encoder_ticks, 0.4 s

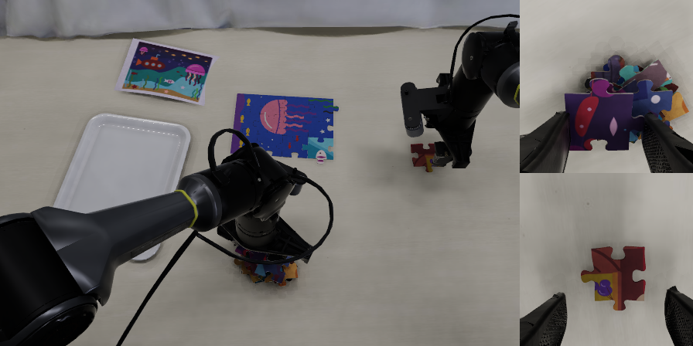R joints -19 125 -95 0 62 -88, 437 -294 57, 2 0 -100, 100 -1 2, 65. L joints -52 116 -80 -1 58 -22, 250 6 59, 1 1 -100, -45 -89 -1, 53. Camera 4 -1 754, 47 0 -88, 1 -100 0
1834,3476,969,2046,2756,1051,65,1461,3370,1139,2032,2710,1795,53

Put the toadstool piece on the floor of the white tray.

1834,3476,969,2046,2756,1051,65,1700,3362,1175,2024,2685,1960,47
